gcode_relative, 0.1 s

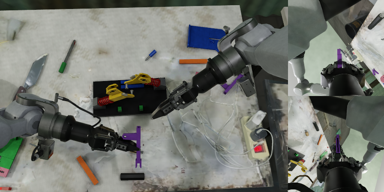R 344 -48 267, -43 83 -35, -55 7 83, 33. L 271 5 223, -28 -95 -13, 54 -5 -84, 18. Camera 119 -7 996, 35 -2 -94, -5 -100 0

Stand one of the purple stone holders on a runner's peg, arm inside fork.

T1 G91 G1 X-2.7 Y2.5 Z0.2 A-0.4 B-0.1 C1.5 S33.0
T2 G91 G1 X-0.8 Y-0.5 Z-0.3 A0.1 B0.0 C-0.2 S0.0
